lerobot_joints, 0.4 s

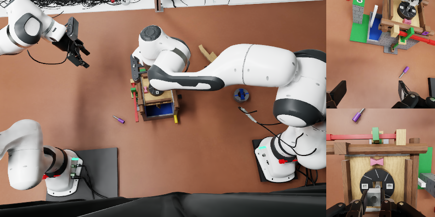R joints 74 20 -14 -98 5 117 -36, 312 42 243, -1 -1 -100, 100 7 -1, 26. L joints -83 -25 71 -133 -10 120 70, 433 351 275, -20 -50 -84, -95 -10 28, 88. Camera -165 28 1171, 35 -1 -94, -6 -100 -1
{"right_j1.pos": 73.9, "right_j2.pos": 19.9, "right_j3.pos": -14.4, "right_j4.pos": -97.7, "right_j5.pos": 5.1, "right_j6.pos": 116.8, "right_j7.pos": -36.1, "right_grip.pos": 29, "left_j1.pos": -83.3, "left_j2.pos": -25.1, "left_j3.pos": 71.0, "left_j4.pos": -132.9, "left_j5.pos": -9.8, "left_j6.pos": 120.2, "left_j7.pos": 70.5, "left_grip.pos": 100}

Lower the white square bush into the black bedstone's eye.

{"right_j1.pos": 73.9, "right_j2.pos": 19.7, "right_j3.pos": -14.5, "right_j4.pos": -97.4, "right_j5.pos": 5.1, "right_j6.pos": 116.4, "right_j7.pos": -36.2, "right_grip.pos": 0, "left_j1.pos": -83.3, "left_j2.pos": -25.1, "left_j3.pos": 71.0, "left_j4.pos": -132.9, "left_j5.pos": -9.8, "left_j6.pos": 120.2, "left_j7.pos": 70.5, "left_grip.pos": 100}
